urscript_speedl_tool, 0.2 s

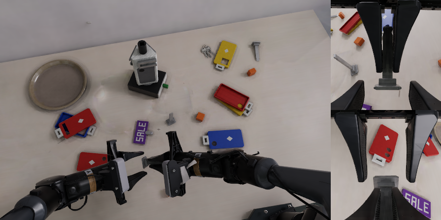R -33 654 116, -81 57 13, -15 -43 89, 11. L -71 658 112, 78 51 37, 15 43 -89, 49. Camera 764, 0 92 38, 100 0 0

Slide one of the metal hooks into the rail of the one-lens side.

speedl(in_tool([0.000, 0.000, 0.000, 0.00, 0.00, 0.00]), a=5) # right
rq_move(255) # right
speedl(in_tool([0.002, -0.010, -0.126, 0.04, -0.01, -0.04]), a=5) # left
rq_move(127) # left
